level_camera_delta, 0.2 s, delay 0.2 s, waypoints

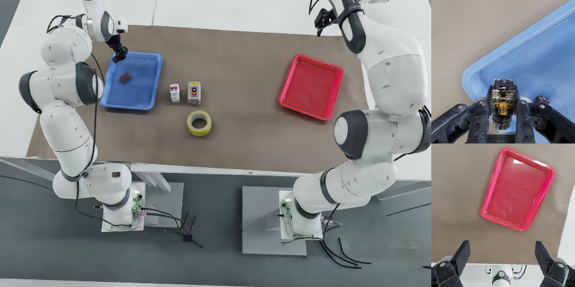R 435 756 713, 1 100 -3, 100 -1 -2, 88. L -455 1076 874, 0 100 1, 80 1 -60, 29. Camera 1142, 1 94 35, 100 -2 0

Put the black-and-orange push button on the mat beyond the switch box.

R500500500500500500499 L501448500499501500471
